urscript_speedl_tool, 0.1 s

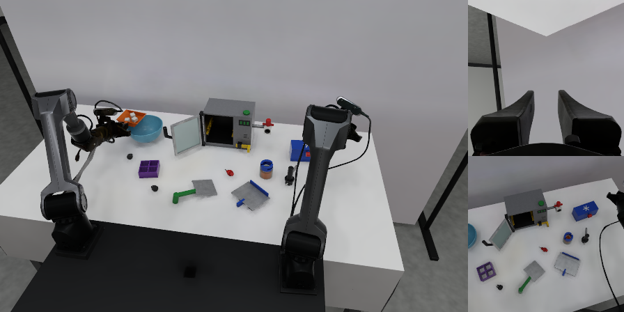R 395 692 961, 60 45 66, -68 -14 72, 24. L -441 795 1117, 30 35 89, -95 0 32, 10. Camera 888, 0 65 76, 100 0 0

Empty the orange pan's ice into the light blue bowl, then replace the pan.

speedl(in_tool([0.000, 0.000, 0.000, 0.00, 0.00, 0.00]), a=5) # right
rq_move(193) # right
speedl(in_tool([-0.010, 0.006, -0.004, -0.10, 0.05, 0.43]), a=5) # left
rq_move(255) # left
